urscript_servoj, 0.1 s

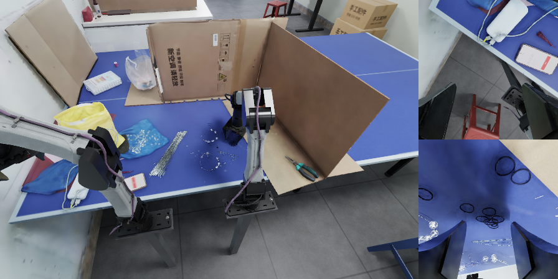R joints -6 117 81 -53 0 36, 350 -226 25, 2 1 -100, -68 -73 -2, 59. L joints 79 89 116 -92 23 39, 97 476 330, 45 31 -84, 57 -82 1, 87. Camera -306 14 793, 66 -12 -75, -18 -98 0
servoj([-0.1069, 2.0431, 1.4159, -0.9278, -0.0076, 0.6367]) # right
rq_move(83) # right
servoj([1.3859, 1.5471, 2.0231, -1.6137, 0.3973, 0.6849]) # left
rq_move(0) # left

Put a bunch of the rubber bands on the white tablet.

servoj([-0.1065, 2.0821, 1.4055, -0.9151, -0.0090, 0.6372]) # right
rq_move(82) # right
